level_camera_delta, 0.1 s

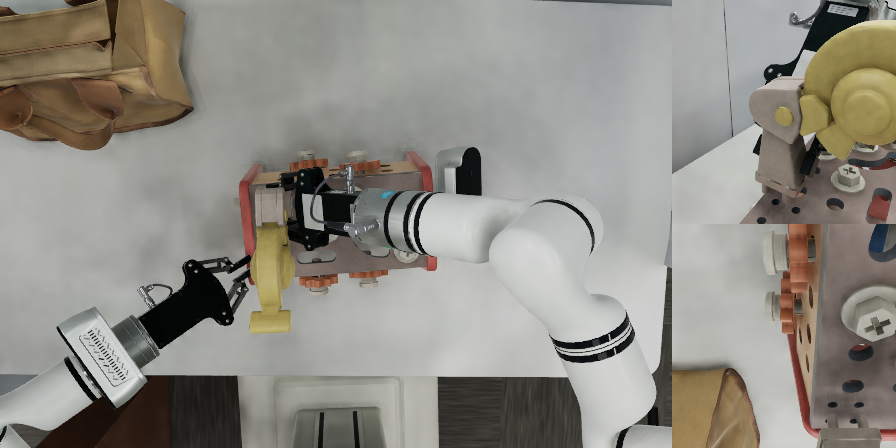R -65 650 -62, -70 71 1, 8 9 -99, 36. L -114 679 -142, 75 47 47, 53 0 -85, 9. Camera 858, 0 99 -13, 100 0 0

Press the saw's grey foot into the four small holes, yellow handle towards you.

R493503499499500501482 L501506498500500499499
